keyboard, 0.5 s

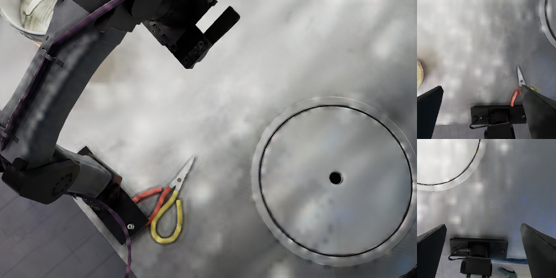R 296 654 -78, 29 91 30, 70 1 -71, 84. L -39 636 318, 35 88 31, 65 1 -76, 87. Camera 949, 0 97 23, 100 0 0

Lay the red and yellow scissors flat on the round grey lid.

R> a110 f55 w43 k6 q2 j5 x17
